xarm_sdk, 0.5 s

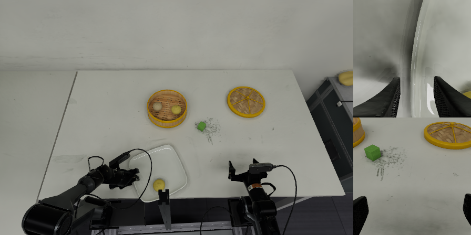R 167 -290 125, 91 6 -42, 7 -100 1, 100. L 128 188 28, 15 -39 -91, 36 -83 42, 35. Camera -146 12 987, 54 -2 -84, -2 -100 1
right.set_servo_cartesian([166.5, -289.9, 124.9, 178.0, -65.4, 5.9])
right.set_gripper_position(850)
left.set_servo_cartesian([128.3, 187.5, 28.4, 155.0, 0.8, 23.0])
left.set_gripper_position(295)

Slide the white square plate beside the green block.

left.set_servo_cartesian([126.6, 184.8, 13.8, 155.7, 0.5, 22.5])
left.set_gripper_position(290)
